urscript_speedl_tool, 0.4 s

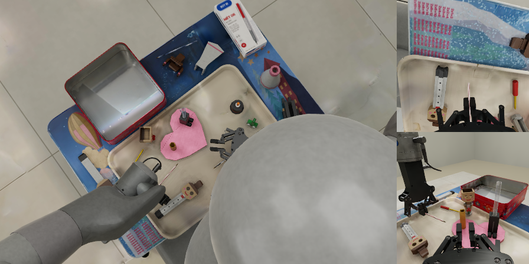R 41 1143 152, -99 8 9, 9 0 100, 11. L -105 1196 51, 7 100 1, -76 5 65, 2. Camera 1241, 0 99 16, 100 0 0

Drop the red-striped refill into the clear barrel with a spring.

speedl(in_tool([0.000, 0.000, 0.000, 0.00, 0.00, 0.00]), a=5) # right
rq_move(219) # right
speedl(in_tool([-0.017, 0.000, -0.072, 0.16, -0.29, -0.62]), a=5) # left
rq_move(255) # left
